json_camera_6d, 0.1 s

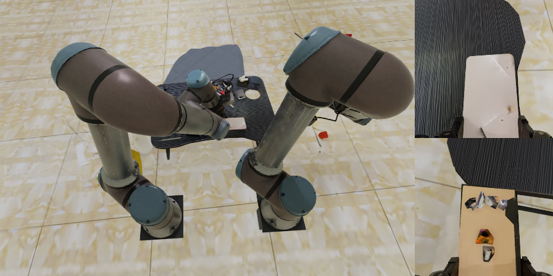R 435 -89 1104, -19 52 83, -26 -84 47, 71. L 83 -69 1051, 39 47 79, 3 86 -52, 63. Camera 930, -2 -49 -87
{"right": {"position": [0.435, -0.089, 1.104], "rotation": [-0.948, 0.127, -0.292, -0.258, -0.843, 0.471], "gripper": 0.071}, "left": {"position": [0.083, -0.069, 1.051], "rotation": [0.919, -0.227, -0.322, 0.030, 0.855, -0.517], "gripper": 0.063}}

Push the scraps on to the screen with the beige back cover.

{"right": {"position": [0.428, -0.098, 1.087], "rotation": [-0.947, 0.125, -0.295, -0.258, -0.843, 0.472], "gripper": 0.061}, "left": {"position": [0.084, -0.058, 1.068], "rotation": [0.930, -0.217, -0.298, 0.031, 0.852, -0.523], "gripper": 0.053}}
